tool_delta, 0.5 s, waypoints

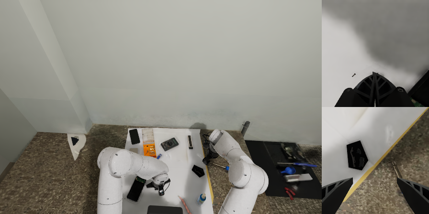R 352 1045 528, 0 100 1, 75 -1 66, 79. L 0 1142 380, -3 100 0, -96 -3 -28, 1. Camera 1179, 1 71 70, 100 -2 0

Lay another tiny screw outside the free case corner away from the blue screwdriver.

R500500500500500500501 L536640503499507481499
